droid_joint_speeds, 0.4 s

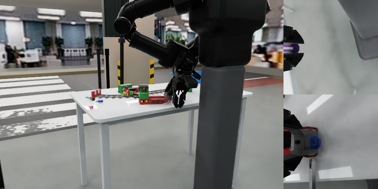R joints 110 -159 -70 -109 97 -35 30, 285 99 58, 17 49 -86, -95 30 -2, 48. L joints 113 132 36 -136 -82 17 -68, 138 138 24, 24 -7 -97, 26 96 -1, 18. Camera -729 828 344, 86 -46 -23, -47 -88 0

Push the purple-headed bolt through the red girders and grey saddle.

[-0.02, 0.04, -0.03, 0.08, -0.03, 0.02, -0.26, 0.97, -0.08, -0.06, -0.04, 0.00, 0.01, -0.07, 0.07, 1.00]
